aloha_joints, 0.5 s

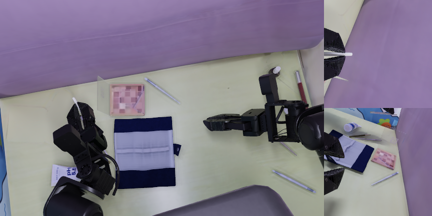R joints 16 -23 -3 -106 -38 62 35, 292 -138 123, 28 76 -59, 24 -65 -72, 21. L joints 15 33 -31 -112 47 1 48, 416 212 169, 84 14 -53, 26 -95 17, 7. Camera 177 30 1127, 18 -5 -98, -24 -97 0
[0.260, 0.578, -0.535, -1.958, 0.813, 0.019, 0.838, 0.07, 0.278, -0.396, -0.048, -1.848, -0.663, 1.084, 0.613, 0.22]

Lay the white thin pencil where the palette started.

[0.217, 0.587, -0.428, -1.883, 0.902, 0.102, 0.815, 0.00, 0.315, -0.396, -0.137, -1.948, -0.642, 1.184, 0.457, 0.24]
